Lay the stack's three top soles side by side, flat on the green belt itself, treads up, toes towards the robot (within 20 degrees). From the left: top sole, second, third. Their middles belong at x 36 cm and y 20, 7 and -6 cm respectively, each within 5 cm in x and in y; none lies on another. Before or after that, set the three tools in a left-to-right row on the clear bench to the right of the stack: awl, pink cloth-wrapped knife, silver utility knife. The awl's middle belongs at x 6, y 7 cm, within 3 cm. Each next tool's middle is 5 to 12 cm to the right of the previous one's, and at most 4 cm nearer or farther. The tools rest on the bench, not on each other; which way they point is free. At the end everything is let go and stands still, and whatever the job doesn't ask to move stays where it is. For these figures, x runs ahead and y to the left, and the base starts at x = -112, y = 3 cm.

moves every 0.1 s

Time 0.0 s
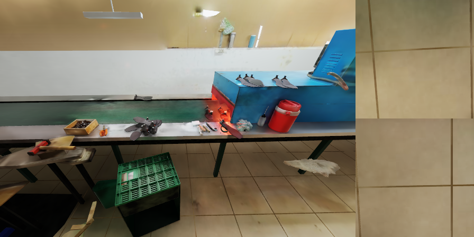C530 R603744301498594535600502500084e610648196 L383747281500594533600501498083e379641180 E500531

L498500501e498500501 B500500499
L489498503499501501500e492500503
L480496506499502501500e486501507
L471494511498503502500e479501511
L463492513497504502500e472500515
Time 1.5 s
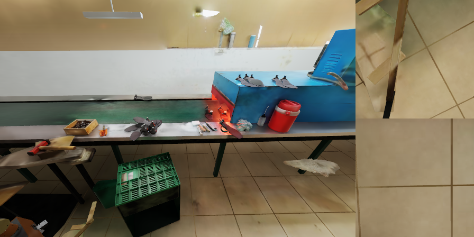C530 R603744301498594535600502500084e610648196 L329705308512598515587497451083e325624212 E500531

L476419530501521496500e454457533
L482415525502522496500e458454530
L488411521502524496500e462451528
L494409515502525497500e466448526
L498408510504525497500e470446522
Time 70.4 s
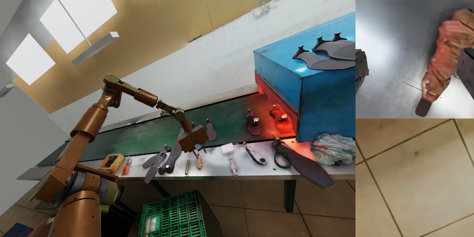C528 R616744218521594527577502436084e554648133 L478639374507598480405500469048e417506388 E545540

L574495526506510501500e560516499
L585496515504510501500e565523497
L588498498500510501500e567531494
L583500485497508500500e562535491
L573502474494506500500e555537489
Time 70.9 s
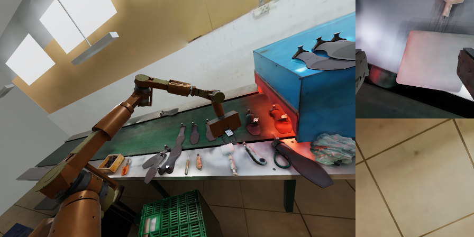C528 R617742218521594527577502436084e555646133 L526635378503598482401501487048e452518384 E545540

L559504471493505500500e545535488
L541506474493503500500e533529490
L523504483496501500500e519518493
L508502492e507506497
hold
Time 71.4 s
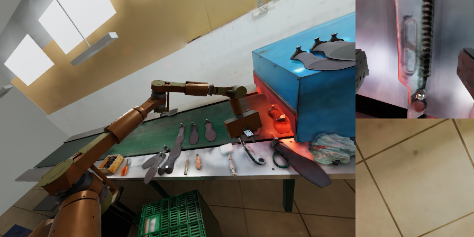C529 R612743213521594527577502436084e551647128 L537637363502597474400500491048e460529376 E545540

hold
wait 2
L500506499e502504500
L501518495e505511499
L500521495e505512499
L499511497e503506499
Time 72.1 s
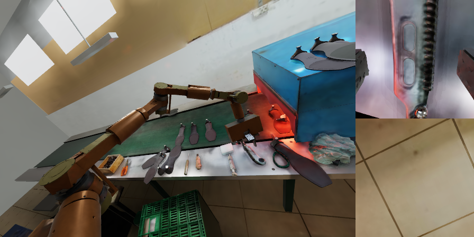C528 R617742218521594527577502436084e555646133 L541643366502597474400500491048e466532381 E545540

L499502499
hold
hold
hold
L502502500
L504505500
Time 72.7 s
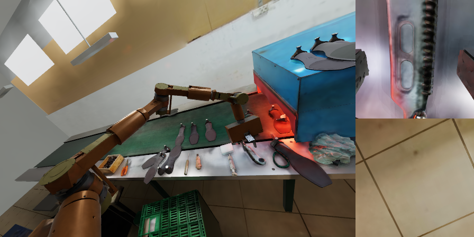C528 R617742218521594527577502436084e555646133 L542644366502597474400499491048e467533380 E545540

L503509499
L501511498e512496490
L499512496e514493489
L500511497
L501506499
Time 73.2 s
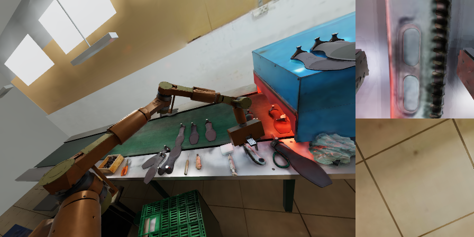C528 R617742218521594527577502436084e555646133 L543649365502597474400500491048e471532377 E545540

L500504499
L499502500499500500460e506496494
L499501500499500500460e505495494
L500499501500500500466
L500499500500500500466
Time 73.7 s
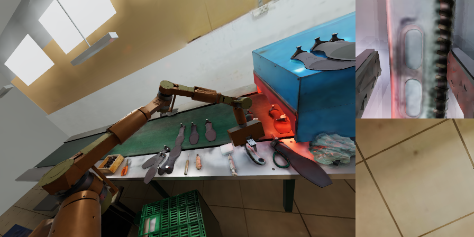C528 R617742218521594527577502436084e555646133 L542650365502596474400500491034e473531376 E545540

L500500500500500500466
L500494500
L500488500
L500486500
L500485500
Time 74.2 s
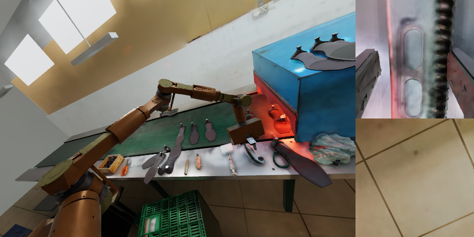C528 R617742218521594527577502436084e555646133 L542646365501596474400499491034e472529376 E545540

L500487500
L501486501e501487495
L500486501e501487495
L500485500
L500485500
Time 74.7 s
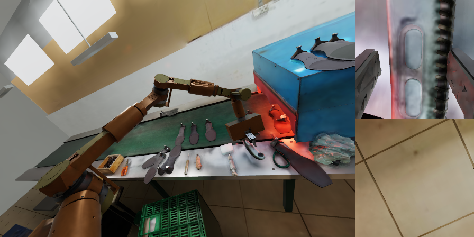C528 R617742218521594527577502436084e555646133 L542639365502596474400499491034e471524375 E545540

L500487501
L500493501
L500498500
hold
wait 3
L493499504501502500490e496497502
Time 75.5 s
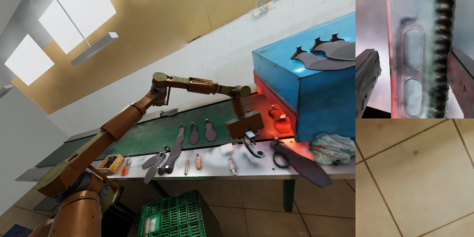C528 R617742218521594527577502436084e555646133 L542636365502596474400499492034e469521375 E545540

L473498512502506501490e483490508
L449498519503510501490e467482515
L429498520503512501490e452476519
L418496516502514501490e443475519
L417496506500514500490e439477517
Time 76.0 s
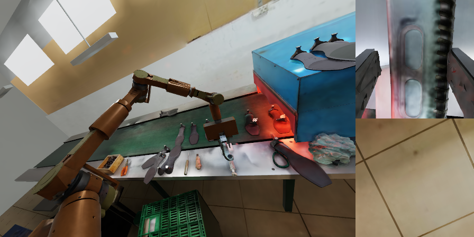C529 R612743213521594527577502436084e551647128 L504636367494597477401497514034e445512378 E545540

L424497497498512500490e443482513
L441497492497510499490e453488509
L464498492497506499490e470493505
L487499497e488497501
hold
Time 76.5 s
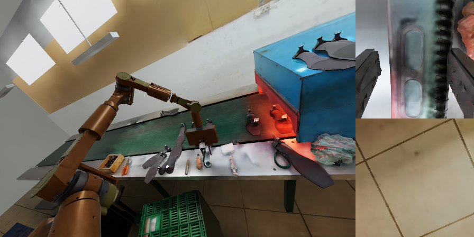C528 R616744218521594527577502436084e554648133 L486637370492596474404499527034e432508387 E545540

hold
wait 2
L501505500
L501511500
L501514500
L501514500
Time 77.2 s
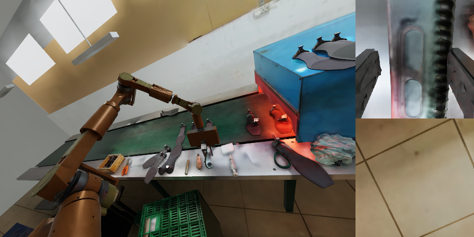C528 R616744218521594527577502436084e554648133 L488640370493596475404500527034e434510388 E545540

L500511500
L500511500
L501513500
L501514500
L500514500
